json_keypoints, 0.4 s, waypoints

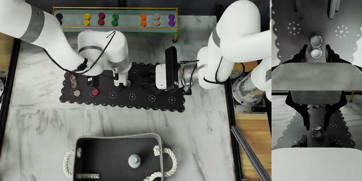R 40 -103 40, 1 94 -34, 100 -1 0, 39. L 40 -20 32, 0 0 -100, -100 1 0, 39. Camera -340 -81 978, 34 1 -94, 1 -100 -1
{"right": {"points": [39.0, -215.6, 81.3, 10.5, -102.5, 40.6, 69.4, -103.0, 40.4]}, "left": {"points": [40.2, -19.9, 151.5, 10.0, -19.5, 31.6, 69.5, -20.0, 31.4]}}

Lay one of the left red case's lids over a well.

{"right": {"points": [39.0, -215.4, 80.9, 9.9, -102.1, 40.6, 70.0, -102.7, 40.5]}, "left": {"points": [11.4, 29.8, 164.2, -17.8, 21.1, 44.3, 39.7, 38.9, 44.1]}}
